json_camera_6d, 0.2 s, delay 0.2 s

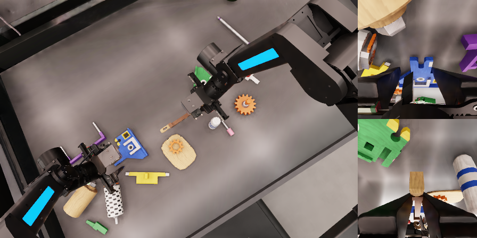R 54 -33 731, -42 47 78, 58 80 -16, 13. L -203 132 732, 45 -16 88, -59 -79 16, 58. Camera 767, -1 -19 -98
{"right": {"position": [0.054, -0.033, 0.731], "rotation": [0.693, -0.386, 0.608, 0.583, 0.796, -0.159], "gripper": 0.013}, "left": {"position": [-0.203, 0.132, 0.732], "rotation": [-0.669, 0.594, 0.447, -0.592, -0.790, 0.163], "gripper": 0.058}}

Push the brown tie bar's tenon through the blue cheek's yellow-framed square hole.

{"right": {"position": [0.054, -0.033, 0.731], "rotation": [0.694, -0.387, 0.607, 0.583, 0.797, -0.158], "gripper": 0.000}, "left": {"position": [-0.200, 0.126, 0.741], "rotation": [-0.668, 0.595, 0.447, -0.597, -0.787, 0.155], "gripper": 0.057}}
